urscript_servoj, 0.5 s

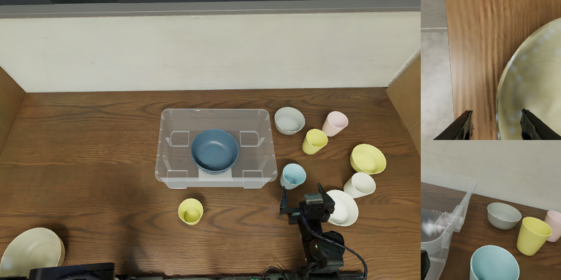R joints 0 0 1 -5 0 -14, 245 -255 182, 100 -1 -8, 1 -97 23, 93. L joints 95 75 44 -35 13 5, 7 535 85, 18 38 -91, 98 -5 17, 38. Camera 21 20 883, 49 -2 -87, -3 -100 1
servoj([-0.0010, -0.0005, 0.0122, -0.0786, -0.0053, -0.2468]) # right
rq_move(0) # right
servoj([1.6547, 1.3170, 0.7595, -0.6164, 0.2206, 0.0800]) # left
rq_move(152) # left

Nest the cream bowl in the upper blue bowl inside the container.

servoj([1.6344, 1.3691, 0.7412, -0.5729, 0.2220, 0.0632]) # left
rq_move(151) # left
